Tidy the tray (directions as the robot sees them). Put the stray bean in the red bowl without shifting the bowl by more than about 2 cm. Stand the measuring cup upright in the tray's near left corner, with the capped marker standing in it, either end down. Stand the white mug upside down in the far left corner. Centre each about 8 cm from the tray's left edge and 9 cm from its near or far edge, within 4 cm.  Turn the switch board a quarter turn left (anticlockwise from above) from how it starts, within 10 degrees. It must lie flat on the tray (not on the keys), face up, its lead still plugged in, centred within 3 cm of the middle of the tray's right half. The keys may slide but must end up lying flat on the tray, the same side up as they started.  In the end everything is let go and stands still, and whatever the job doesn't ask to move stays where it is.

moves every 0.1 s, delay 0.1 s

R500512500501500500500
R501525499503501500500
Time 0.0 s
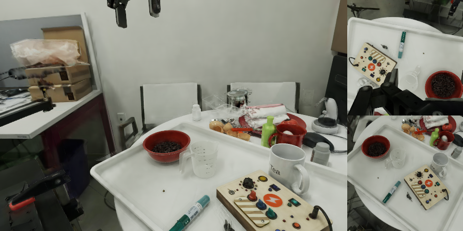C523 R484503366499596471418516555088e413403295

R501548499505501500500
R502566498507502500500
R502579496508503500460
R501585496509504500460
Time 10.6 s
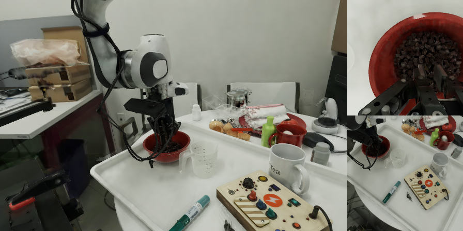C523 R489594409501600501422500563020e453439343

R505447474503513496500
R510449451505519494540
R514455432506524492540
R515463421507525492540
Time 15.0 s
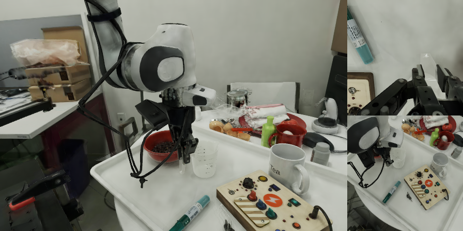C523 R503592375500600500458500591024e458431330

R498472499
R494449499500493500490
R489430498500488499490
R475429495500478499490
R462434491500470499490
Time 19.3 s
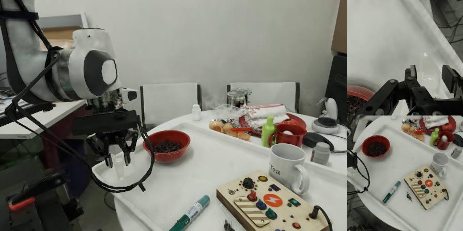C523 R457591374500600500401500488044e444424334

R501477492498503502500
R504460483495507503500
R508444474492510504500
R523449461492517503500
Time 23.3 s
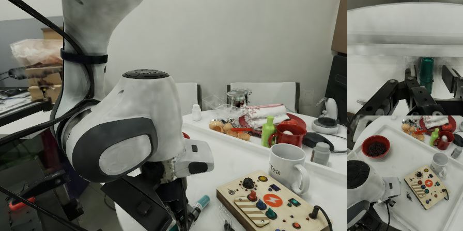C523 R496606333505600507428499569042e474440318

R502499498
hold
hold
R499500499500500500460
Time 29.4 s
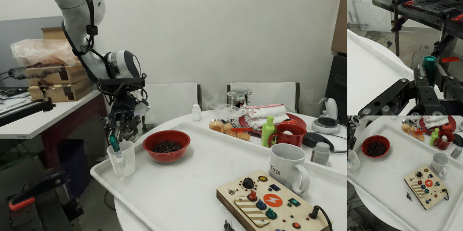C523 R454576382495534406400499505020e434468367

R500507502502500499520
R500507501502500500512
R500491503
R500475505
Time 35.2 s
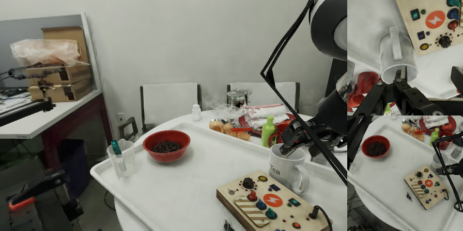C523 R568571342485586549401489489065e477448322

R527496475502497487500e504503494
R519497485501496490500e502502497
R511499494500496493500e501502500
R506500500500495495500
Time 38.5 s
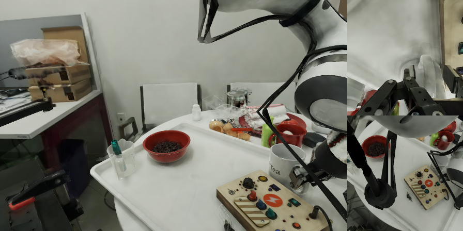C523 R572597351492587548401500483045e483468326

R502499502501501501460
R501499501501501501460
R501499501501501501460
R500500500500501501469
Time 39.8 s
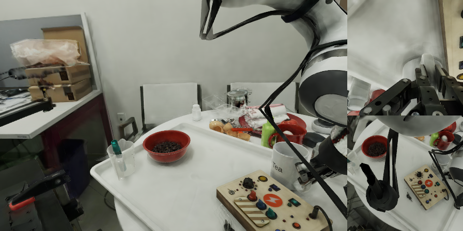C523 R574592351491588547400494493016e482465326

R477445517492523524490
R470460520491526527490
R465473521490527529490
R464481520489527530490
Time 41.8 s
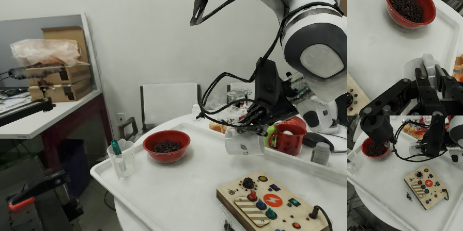C523 R540574387446563556545466583016e477465334

R469480526491529530490
R470481524492527529490
R472482521492526527490
R478494515494521522490
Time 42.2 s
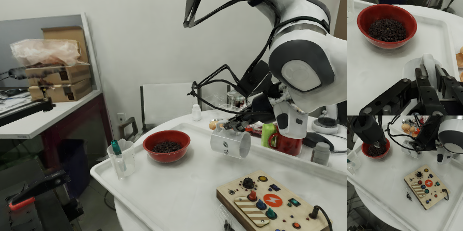C523 R533575394446555564571489570016e476465336

R484506509496517517490
R490513505498512511490
R495516502499508506490
R498513502500505504490
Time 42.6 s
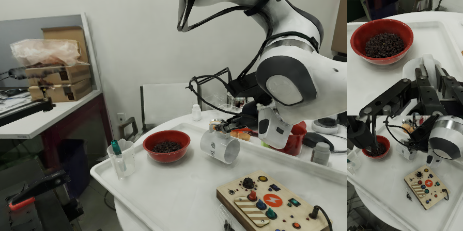C523 R530579395447552567578499562016e476465337

R500508502501503502490
R502500503502503502490
R502499502
R502499502
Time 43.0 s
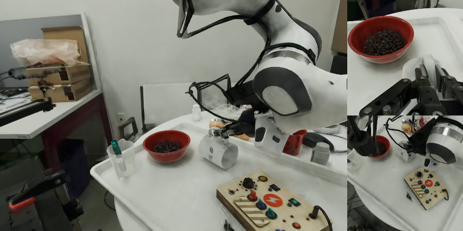C523 R530582395448551568579500561016e476467337

R502499502
R502499502
R501499502
hold
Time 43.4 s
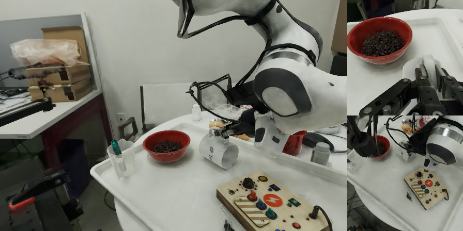C523 R530582396448550569580500560016e476467337

hold
hold
hold
R500499499500499500514
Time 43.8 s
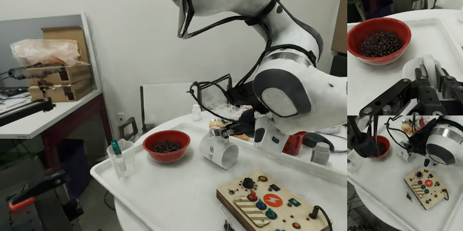C523 R530582396449550570581500559016e476467337

R500499499500499500512
R500499499500499500512
R499499498
R499500498496499498500
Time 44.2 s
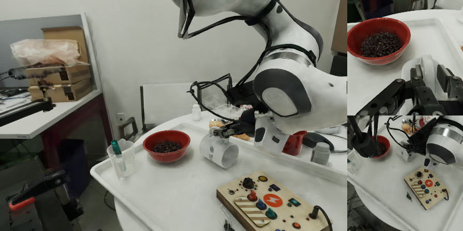C523 R530581396449550570580500560028e476467337

R499501498493499496500
R498501498487499491500
R497502499482500487500
R495502499475500482500
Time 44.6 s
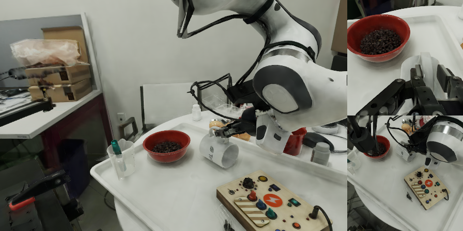C523 R532583396452560564580500560028e471465341

R492500498470500479500
R490497496467500476500
R490495494465500474500
R490495491465500474500
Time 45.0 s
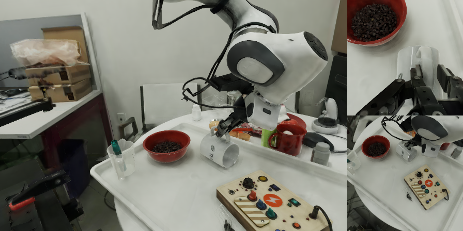C523 R533584398469586541580501560028e457459352

R490495489465500474500
R492496487466500474500
R495497486466500473500
R498498485466499473500
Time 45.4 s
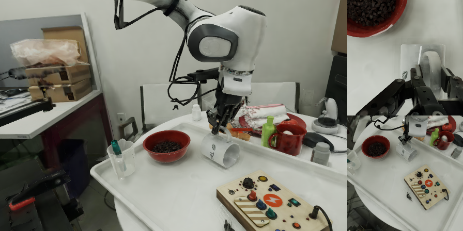C523 R530583398488599513580502559028e441458361

R502500485465499472500
R505501487466498472500
R508502488466498472500
R511501491470497474500
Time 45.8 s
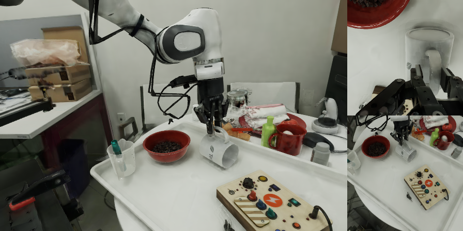C523 R528583396512597479581503558028e423466368

R512500494473497477500
R511499494478497483500
R510496495482498487500
R510494496489498492500
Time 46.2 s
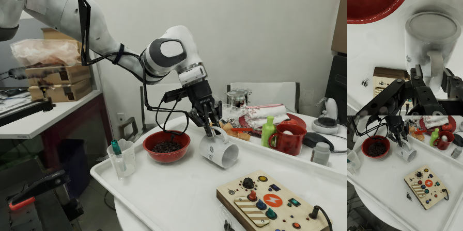C523 R530585395532584457581499559028e413479371

R508493497493498496500
R505492498496499499500
R503492498
R501492499
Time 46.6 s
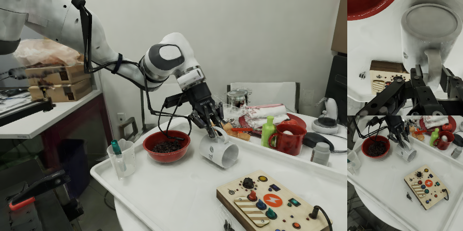C523 R531584394535582454581499559028e412483372

R501493500
R500495500
R499497500
R498499500
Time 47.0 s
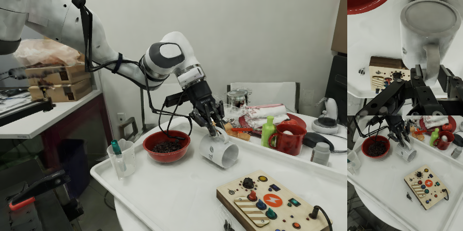C523 R532583394535581453580500560028e412483372

R498499501
R497500501
R497500501
R497501501
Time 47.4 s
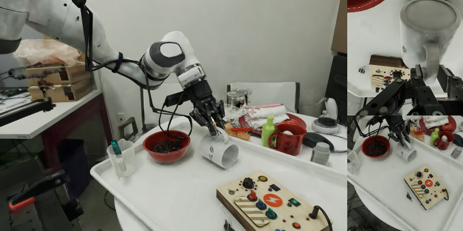C523 R532583394535581453580500560028e413483372

R497502501
R498502500
R499502499
hold
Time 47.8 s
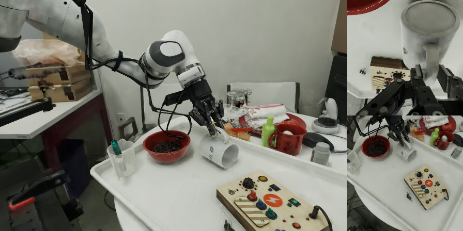C523 R531583395534582453580500559028e413482372

hold
hold
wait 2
R501499499500499499472
R500499500500499499472
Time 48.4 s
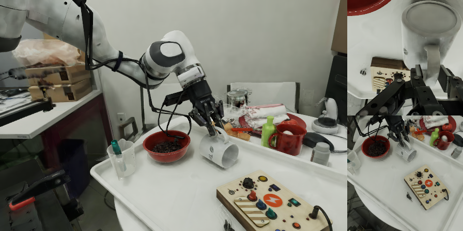C523 R531583394534582453580501559025e413482372

R500499500500499499475
R500499500500499499484
R500499500500499499484
R500499500500499499484
R500487500501499500490
R501474500502499501490
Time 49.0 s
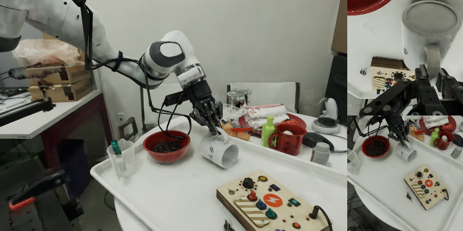C523 R531583394534582453580501560016e412481372

R501457501505499504490
R501442502509500506490
R497444508515500512490
R491451514521500517490
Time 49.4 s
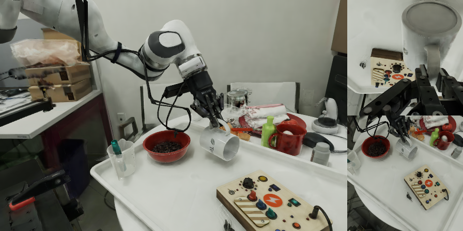C523 R532572394533584458579500561016e412474371

R484469523527500522490
R481483530531500526490
R480494536533500529490
R480498539535500530490
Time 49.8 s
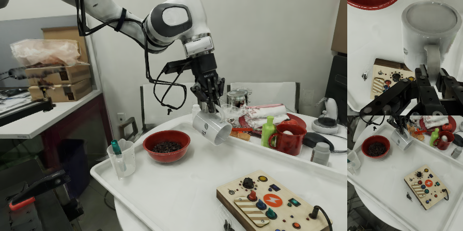C523 R528567400513597481578502563016e418459367

R482496541535500530490
R483494544536500529490
R485491546536499529490
R486491546536499528490
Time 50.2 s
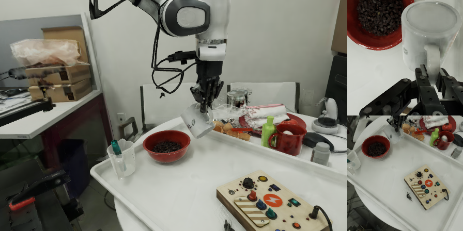C523 R521569410485598513577503564016e433451361

R487491545535499528490
R489493543535500528490
R491496540533500527490
R493499536531500525490
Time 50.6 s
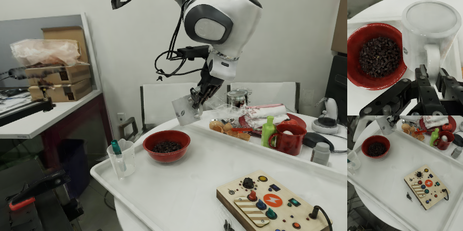C523 R515568422459581543575502567016e447451355

R498516527523500520490
R501534520517500515490
R503549513510500511490
R503556509507500508490
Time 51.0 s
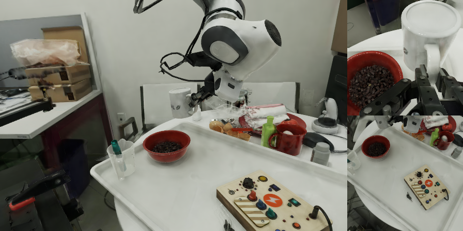C523 R513573427448564557574499567016e458459352

R504556506505500507490
R505553505504501506490
R506545504503501505490
R507538503503501505490
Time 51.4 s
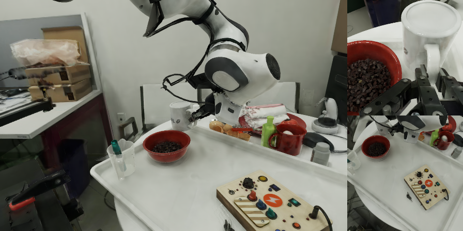C523 R513588428446561559573500568016e463471352

R507529502502501504490
R506523502502502504490
R505516502502502504490
R505512501502502504490
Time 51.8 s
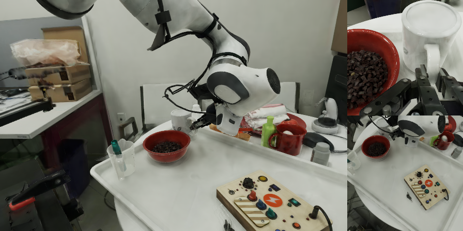C523 R513593429446560559573499568016e464476352

R504510501501502504490
R504508500501502504490
R503508499501502504490
R503509498501502504490
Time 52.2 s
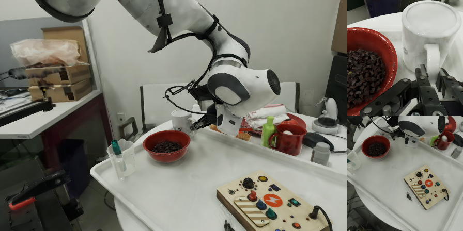C523 R514593429446560559573499568016e465478351

R502508498501502504490
R501506498500502504490
R500503499
hold
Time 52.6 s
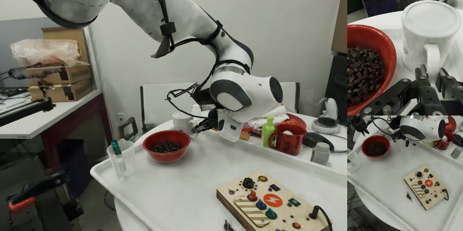C523 R514596428445557561574500567016e466480351

R500497501
R500496501
R499498500
hold
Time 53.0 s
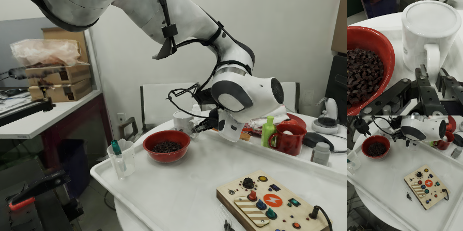C523 R515595429445557561575501567016e466481351

R498500498
R498500498
R498500498
R498500498
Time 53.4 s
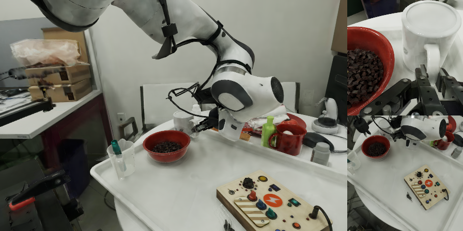C523 R515595429445557560574501567016e466481351

R498500498
hold
hold
hold
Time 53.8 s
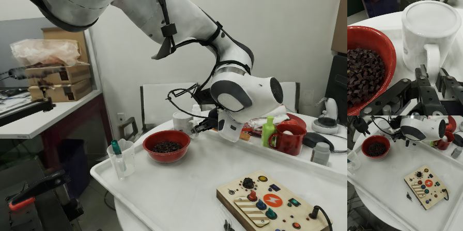C523 R514596429445558560574502567016e466481351

R501498500
R501498501
R501498501501500499522
R501498500501500500522
R500499500501500500522
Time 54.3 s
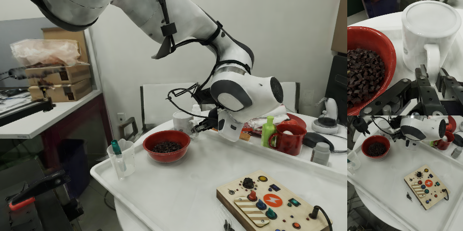C523 R514595429445557561575501567030e466481351

R499502499500499500513
R506498490498499498500
R513492482496499497500
R522484463491499491500
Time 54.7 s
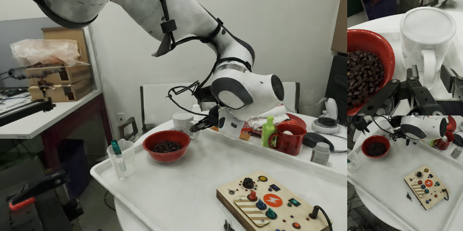C523 R516594428445558561575501566038e466478351

R528478448486498487500
R528480431480497481510
R526485421476497477510
R522491415474497474507
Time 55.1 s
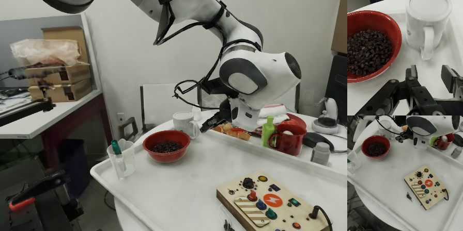C523 R526587411454574550574502567048e462469352

R518494413473497473500
R517496411474496474500
R519495411474496474500
R521493412475495475500
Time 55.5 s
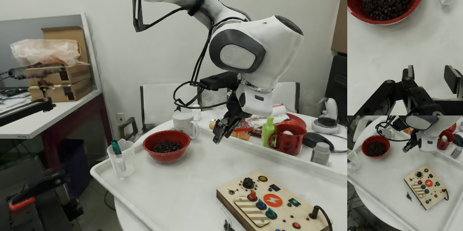C523 R533586385474593527574501567048e452458356

R524492413476495476500
R522491426479495479500
R521491438482495482500
R517492463488494487500
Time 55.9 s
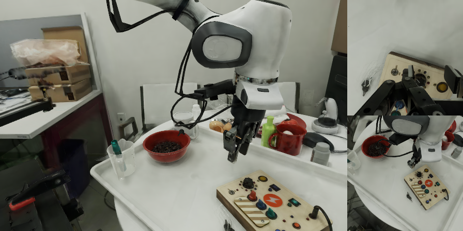C523 R538584360492600506575502567048e443454359

R515493483493494491500
R514494497496494494500
R515494502497495495500
R515494504498495495500
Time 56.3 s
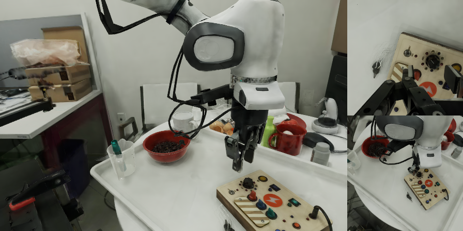C523 R538584354496600501574502567048e440454360

R515495504498495495500
R512496505499496496500
R509497505499497498500
R506499504
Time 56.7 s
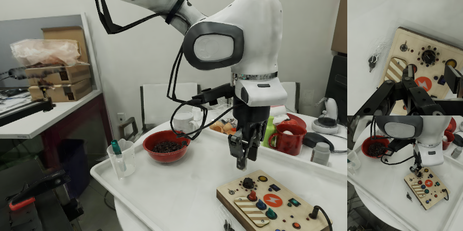C523 R540583355500600500572500570048e440454360

R503500502
R502501500
R501502499
R501502498
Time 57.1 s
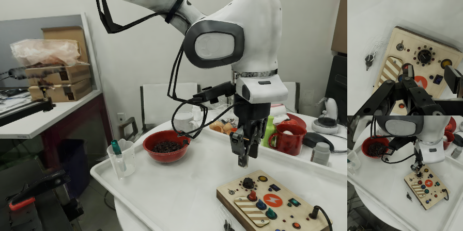C523 R541582356500600500571500571048e440454360

R501502498
R501502499
hold
hold
hold
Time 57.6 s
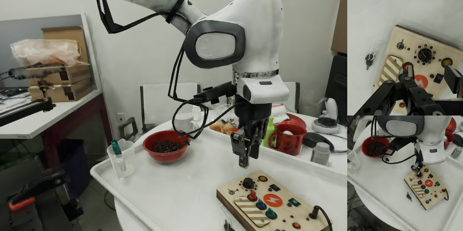C523 R541582355500600499571500570048e440454360

hold
hold
hold
hold
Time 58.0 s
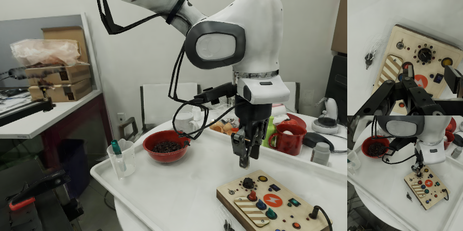C523 R541583355500600499571500571048e441455360

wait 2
R499509501
R500518501
R501528502
R504535502
R506535502
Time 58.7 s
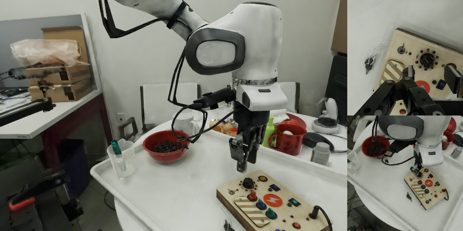C523 R540590356498600499571502570048e443458361

R507533501500501497500
R507525501500501497500
R507518501501501497500
R506510501501501497500
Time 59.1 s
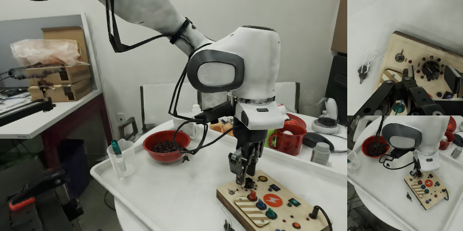C523 R540597356498600499571503570048e445463361

R506505501501501497500
R505502501
R505501501
R504501501
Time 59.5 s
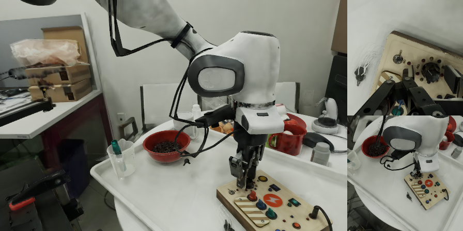C523 R541598356498600499572502570048e445464362

R504501500
R503501500
hold
R500500499500499500460
